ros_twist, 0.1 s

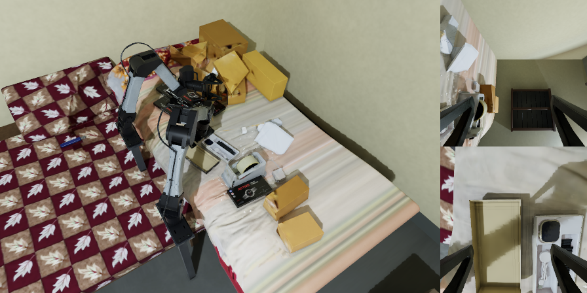R 289 53 108, -9 25 -96, 96 27 -2, 98. L 492 176 265, 67 -74 -2, 2 -1 100, 98. Camera -81 -777 1150, 33 55 -77, 86 -52 0

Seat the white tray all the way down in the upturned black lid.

right_twist: {linear: {x: 0.154, y: -0.026, z: 0.061}, angular: {x: -0.50, y: 0.11, z: 0.04}}
right_gripper: {position: 0.098}
left_twist: {linear: {x: 0.000, y: 0.000, z: 0.000}, angular: {x: 0.00, y: 0.00, z: 0.00}}
left_gripper: {position: 0.098}
